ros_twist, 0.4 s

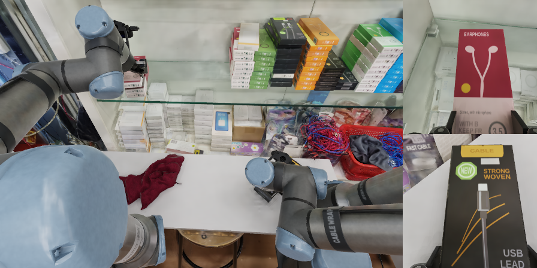R 294 -251 23, 36 -38 -85, -72 -69 0, 88. L 545 280 329, 57 8 -82, 13 -99 0, 62. Camera -119 -6 773, 66 4 -75, 4 -100 -2

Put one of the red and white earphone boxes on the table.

right_twist: {linear: {x: 0.000, y: 0.000, z: 0.000}, angular: {x: 0.00, y: 0.00, z: 0.00}}
right_gripper: {position: 0.088}
left_twist: {linear: {x: -0.010, y: -0.003, z: 0.007}, angular: {x: 0.00, y: 0.00, z: 0.00}}
left_gripper: {position: 0.022}
